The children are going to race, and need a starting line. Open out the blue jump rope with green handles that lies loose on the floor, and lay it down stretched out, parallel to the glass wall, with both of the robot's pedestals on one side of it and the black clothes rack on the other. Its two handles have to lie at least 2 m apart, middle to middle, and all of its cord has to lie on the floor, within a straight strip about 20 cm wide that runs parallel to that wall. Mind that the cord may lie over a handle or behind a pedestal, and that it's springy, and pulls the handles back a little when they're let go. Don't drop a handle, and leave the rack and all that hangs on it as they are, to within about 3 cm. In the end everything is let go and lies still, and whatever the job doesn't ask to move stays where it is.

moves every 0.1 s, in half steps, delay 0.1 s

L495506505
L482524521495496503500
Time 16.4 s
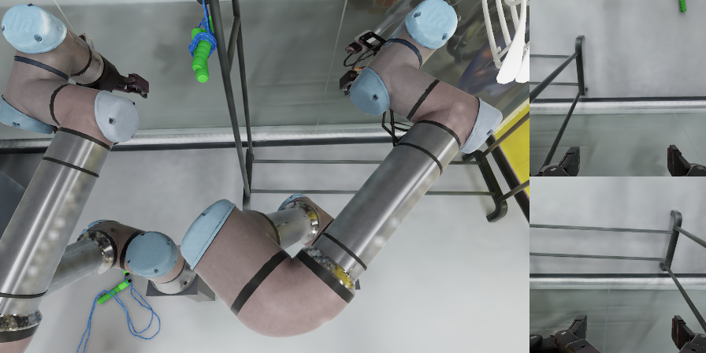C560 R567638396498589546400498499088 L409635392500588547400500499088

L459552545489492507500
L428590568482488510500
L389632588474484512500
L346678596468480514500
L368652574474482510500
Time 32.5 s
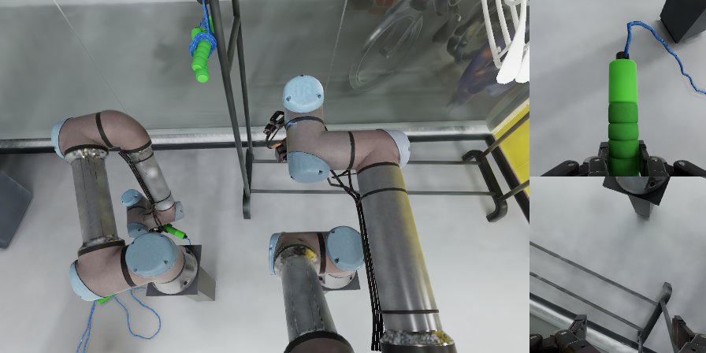C560 R527671364512597521408519465088 L380830365518598493458501409032

R478526458492496492500 L542530511498494499490
R478526460492496492500 L542530511498494500490
R476526460492496492500 L541530509500494500490
R476524460492498492500 L541530509500494500490
R478526460491498490500 L541530509500494500490
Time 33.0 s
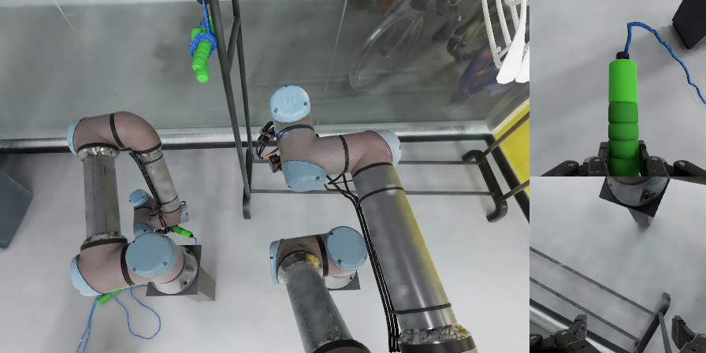C560 R523674359515597518410521462088 L385834367518598493461500408032

R478526460491498490500 L541532509500494498490
R478526460491496490500 L539532509500494498490
R478526460491496490500 L539532509500494498490
R478526460491496490500 L539532509500494498490
R480528459491496490500 L539532509498494500490
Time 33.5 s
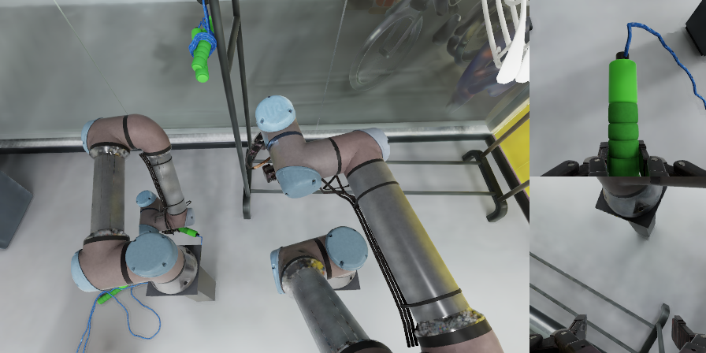C560 R520677353519597514411523460088 L391838369519598493463501407032

R480528459491496490500 L539534509498494500490
R481528461491496490500 L539534509498494500490
R479528462489496490500 L537534510
R479528462489496490500 L537536508500494500490
R479528462489496490500 L535538508
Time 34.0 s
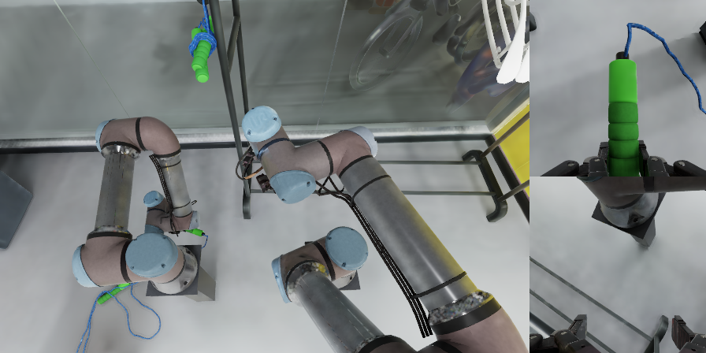C560 R517681347524597510414526457088 L397843371519598494466500406031

R479528462489496490500 L535538508500494498490
R479528462491496490500 L532538507
R479528462492496492500 L532538507
R479530462492496492500 L532540507500496498490
R479530464491496490500 L532540507500494500490
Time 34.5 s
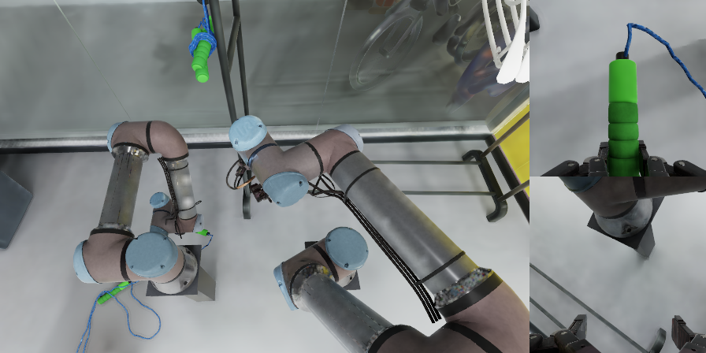C560 R513685342529596506416528454088 L402849372520598494469501405031

R479530464489496490500 L526542504
R477530464489496490500 L519544504
R477528464489496490500 L515548501
R475528465490496492500 L510550500
R473528465492498492500 L508550498
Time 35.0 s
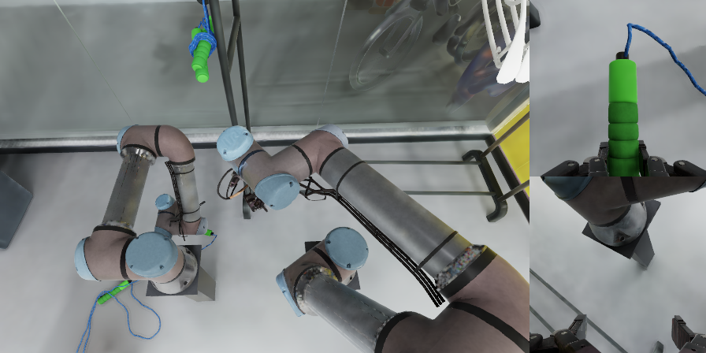C560 R510689337533594502418529451088 L405854373520598495471501404031

R474526467492498492500 L506550499
R474526467492498492500 L506550499
R474526467492496492500 L505552497
R474526467492496492500 L503548497
R472526468492496492500 L503542495
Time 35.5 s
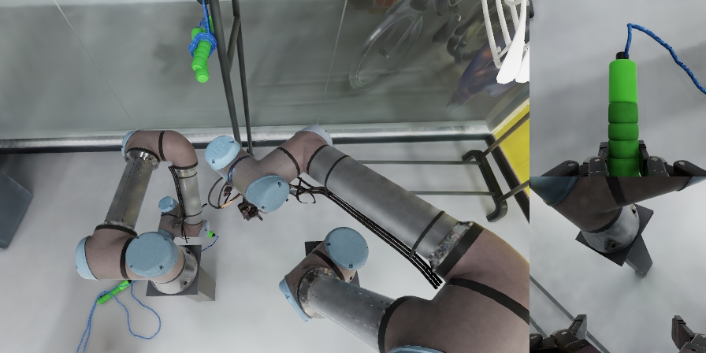C560 R506694332537593498420531448088 L405862374519598495471501404031

R472526468492496492500 L501538496
R472526468492498492500 L501534496
R470526468492498494500 L501534496
R470526468492498494500 L501532496
R472524470492498494500 L501532496
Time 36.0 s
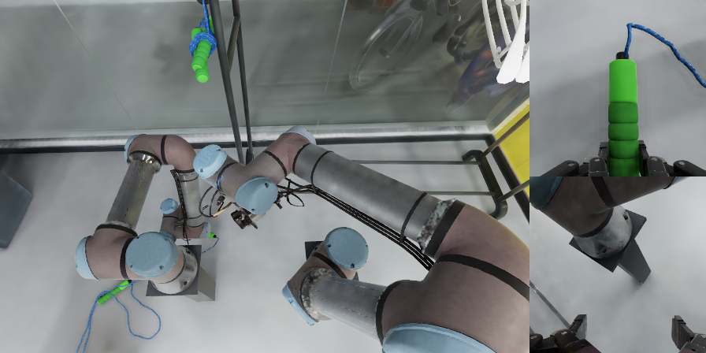C560 R503697327541591494422532446088 L405867374519598495471501404031

R473522472492498494500 L501530496
R476520475493498496500 L501526496
R478518478495498495500 L501522496
R481516480495498497500 L501518496
R481514482 L501514494
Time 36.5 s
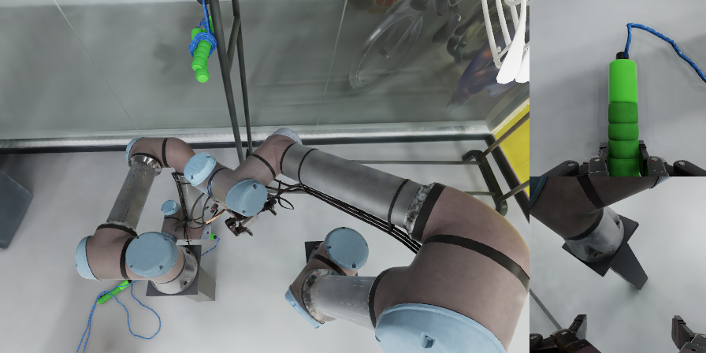C560 R499701323544589491424532443088 L405871374519598495471501404031

R481512482497498497500 L501512494
R484512483 L501510494
R484510485497498497500 L501510496
R487510487 L501510496
R487508489 L501508496
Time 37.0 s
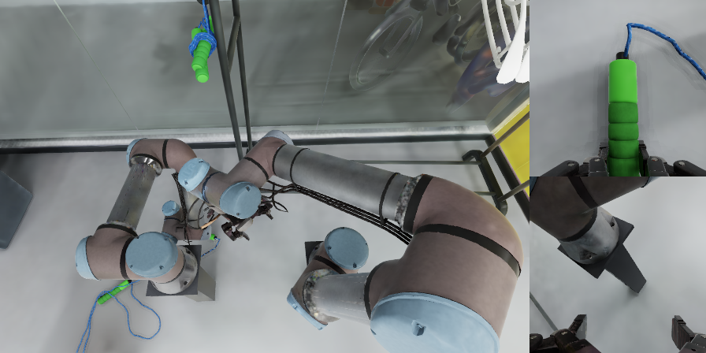C560 R496703321545589490425532442088 L405872374519598495471501404031

R487508489 L501508496
R489506490498500499500 L501508496
R489506490 L501506496
R490506492 L501506496
R492504492 L501506494
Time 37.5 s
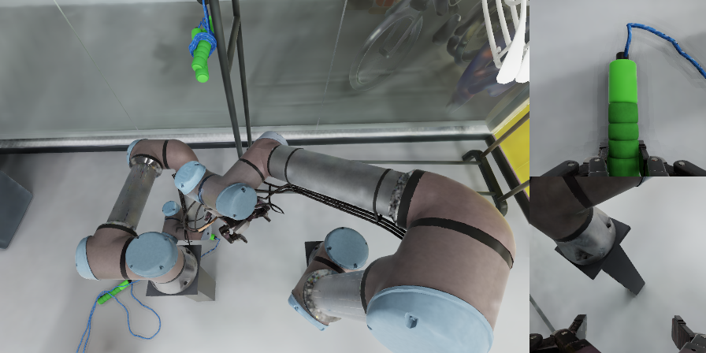C560 R495704319546588489425532442088 L405873374519598495471501404031

R492504494 L501506494
R492504494 L501506496
R493504496498498500500 L501504496
R495504495 L501504498
R495504495
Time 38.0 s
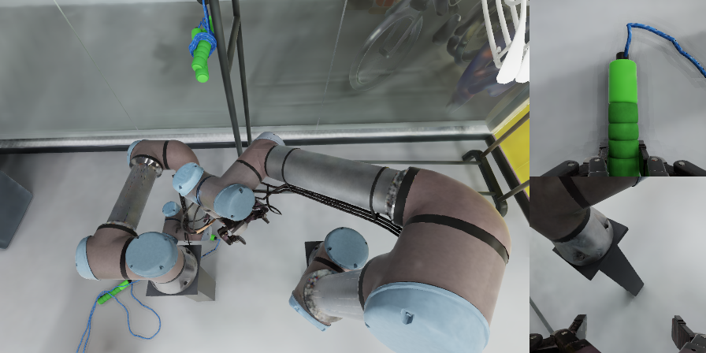C560 R494705318547588489426532441088 L406874373520598495471501404031

R494504493
R492504494
R492504494500500498500 L500502502
R492504494
R493504496
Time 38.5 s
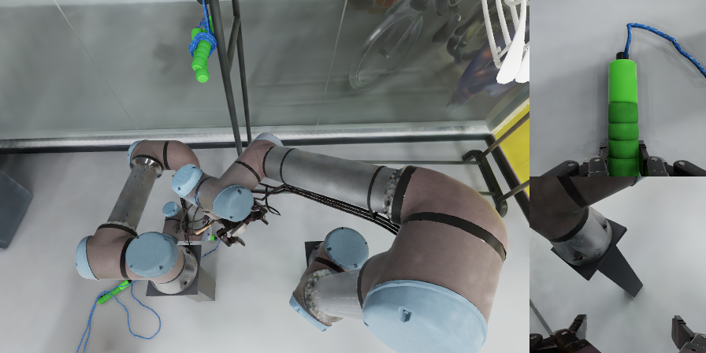C560 R493705317547588488426532441088 L406874373520598495471501404031

R495502497
hold
hold
hold
hold
L500500500500500500530
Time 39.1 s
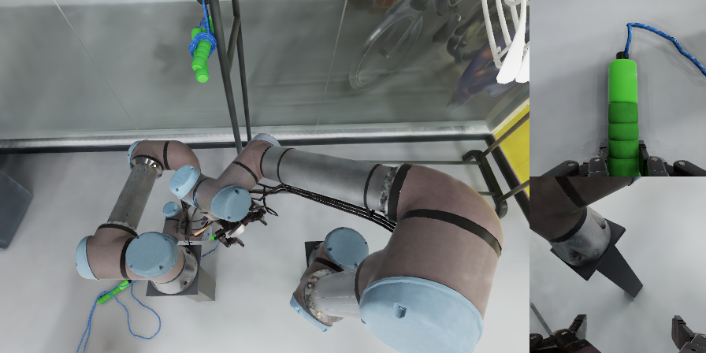C560 R492706317547587488426532441088 L406874373520598495471501404031

L500500500500500500530
L500500500500500500530
L500500500500500500530
L500500500500500500524
L500500500500500500509
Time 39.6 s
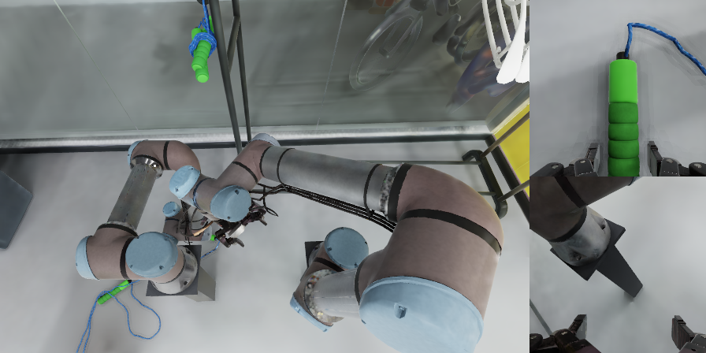C560 R492706317547587488426532441088 L406874373520598495471501404061

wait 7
L496474499
L493450497
L474408494
L455374492
L427358486499494502505
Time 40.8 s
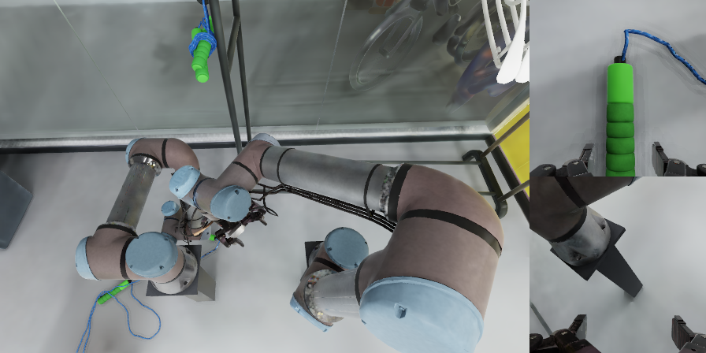C560 R492705317547587488426532441088 L404868372520598494471500404061

L405352479497490507505
L420386482497490507510
L404394477498486509510
L393398474496484511505
L375396466497478513510
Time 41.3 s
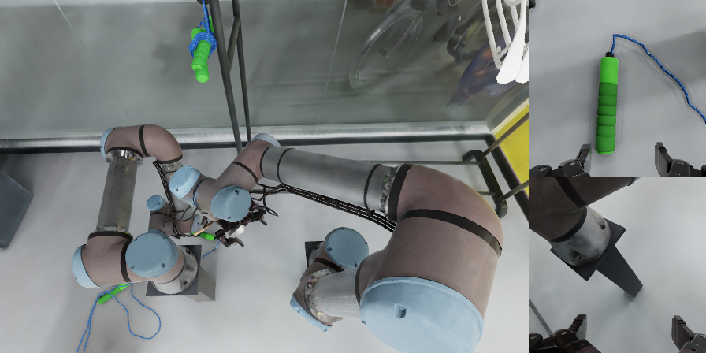C560 R492705317547587488426532441088 L392849370517598494476498403071

L360394457497476513505
L389418465496480511509
L389418454497478513510
L386416445497478513505
L379408430497474515509
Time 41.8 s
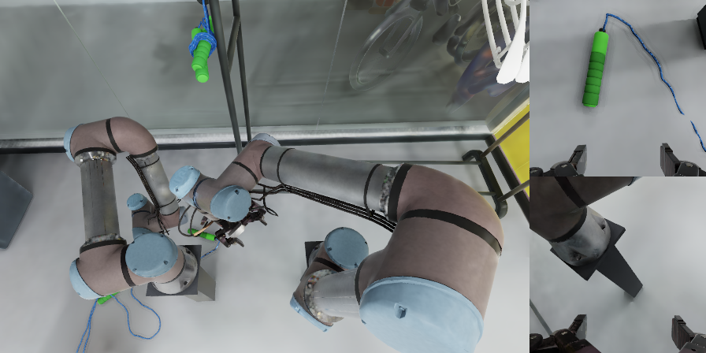C560 R492705317547587488426532441088 L374836364511599494487495401080

L372402419498472517505
L400422433499478513507
L402420426499476515507
L401418421499474515500
L394408408500472516500
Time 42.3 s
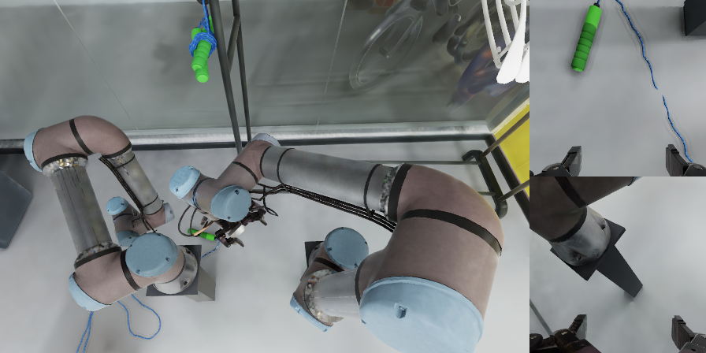C560 R492705317547587488426532441088 L357823353505600494500494400087

L387402397500470518500
L413422418499476515500
L411420412499476515500
L410418408499476515500
L404408397501476514500
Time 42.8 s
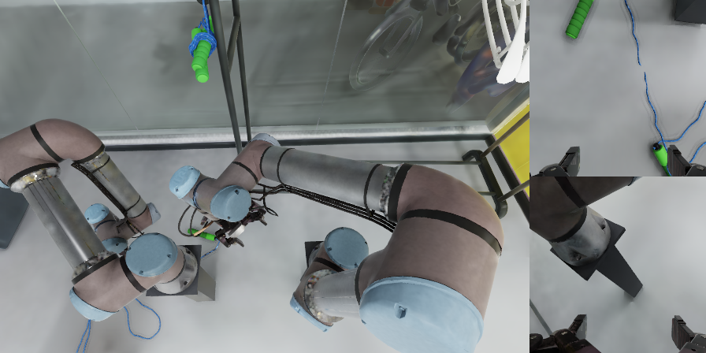C560 R492705317547587488426532441088 L343810340497600494514494401087

L398400389502474516500
L421422410501480512500
L420420406501480512500
L417418402501482512500
L420418404500482510500
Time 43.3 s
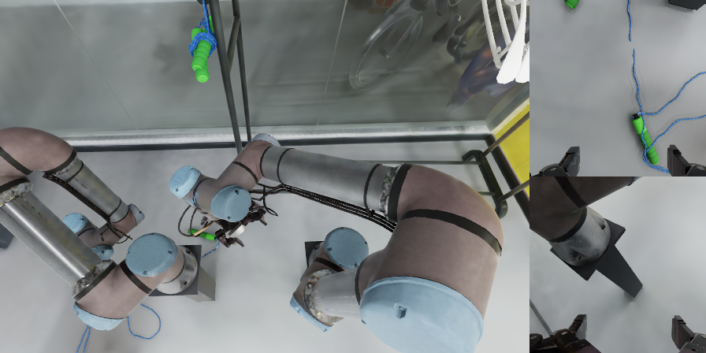C560 R492705317547587488426532441088 L329798325491599494526496403087

L423422407502484510500
L445442431502488508500
L464460453501492504500
L479476472
L489486486
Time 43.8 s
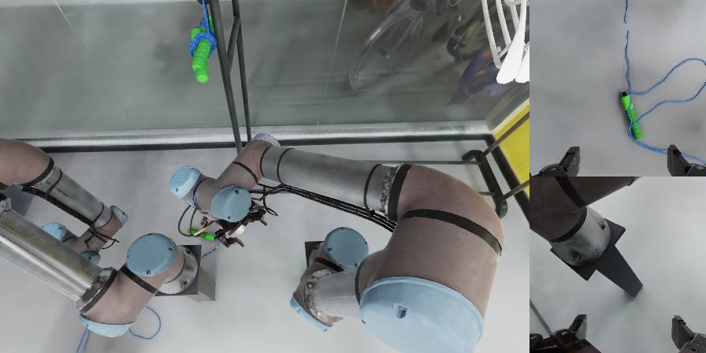C560 R492705317547587488426532441088 L321789315488599494532498405087

L492492494
L495496497
L498498499
hold
hold
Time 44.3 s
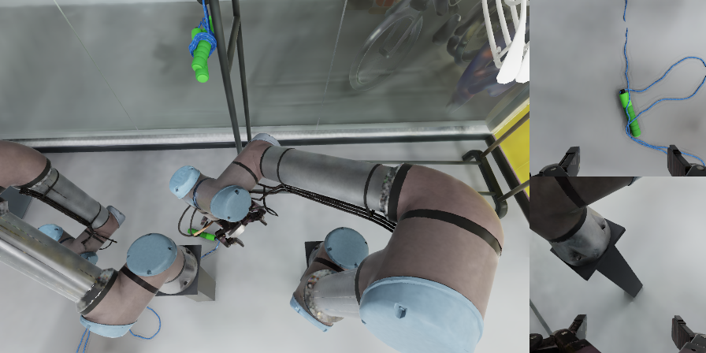C560 R492706317547587488426532441088 L320788314488599494533498406087

hold
R496502501
R484508510499498502500
R464520521497496507500
R439532537496494511500
R412548554497492515500
R387566570496490519500
R364584586497488521500
R345604600498486525500
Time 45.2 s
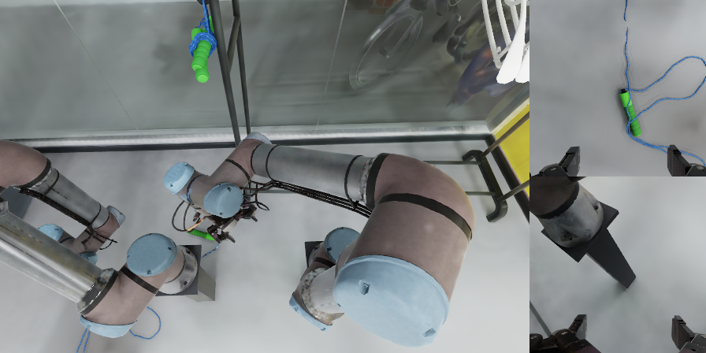C560 R481712324542590488426526438088 L320788314488599494533498406087

R329626612497484530500
R317648623497482531500
R359620597498486525500
R355636600500484527500
R352654605501482529500
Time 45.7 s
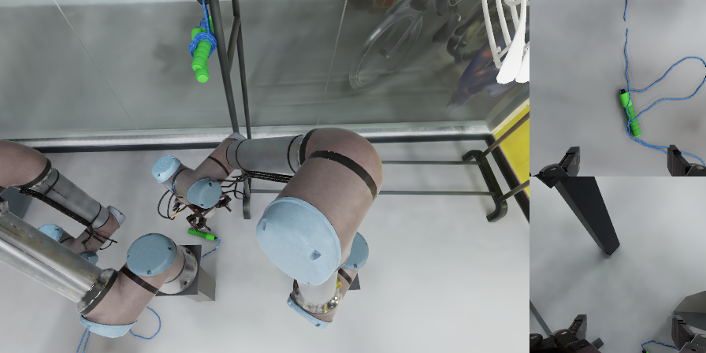C560 R459729338531595490428516432088 L320788314488599494533498406087

R340686616502478533500
R372652594502482526500
R373674596503478530500
R377694595505476532500
R374724600506474534500
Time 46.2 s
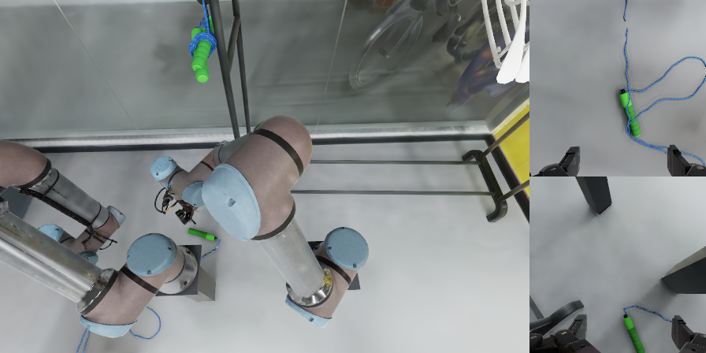C560 R438753353518598493434506425088 L320788314488599494533498406087

R401682579504480528500
R409698575507478529500
R420710568507476529500
R425734565510472533500
R444688548508478525500
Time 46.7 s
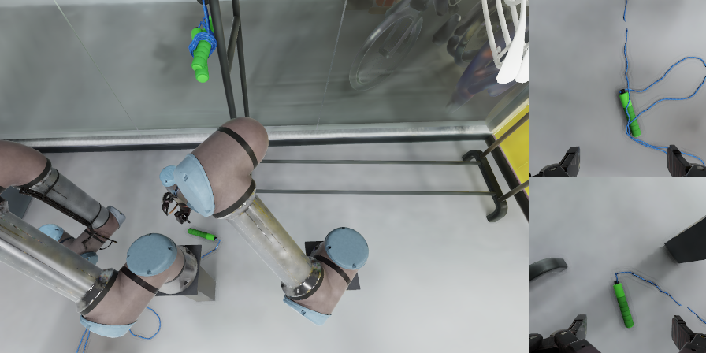C560 R423783365503600497443499418088 L320788314488599494533498406087

R454696542510478526500
R469698532512476526500
R477710524513474528500
R489716515515474527500
R499710504515474527500
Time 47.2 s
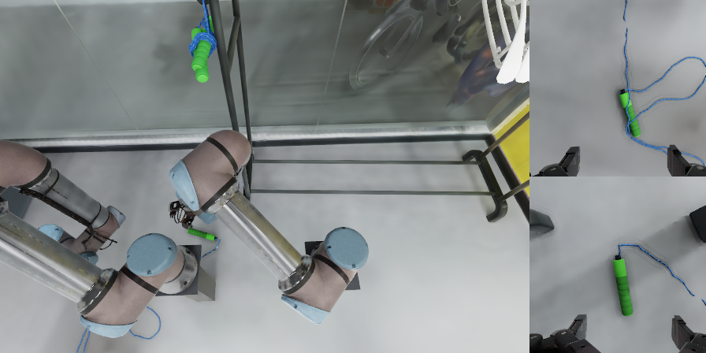C560 R416814372489599502454496411088 L320788314488599494533498406087

R511694495516476525500
R518674488516478523500
R523650482513480520500
R524624480512484518500
R522598480510486514500
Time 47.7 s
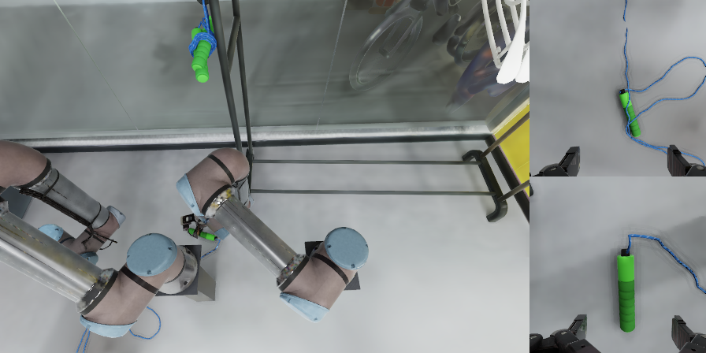C560 R418844371475597507467498406088 L320788314488599494533498406087

R517570486507490511500
R512544491506494507500
R507524494
R503512497
R500506500
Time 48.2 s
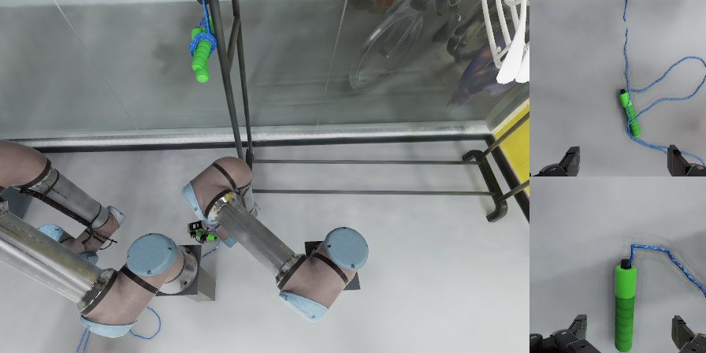C560 R420852369470595509471500404088 L320788314488599494533498406087

hold
hold
hold
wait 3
R502512500500500498487
R505524497500500498487
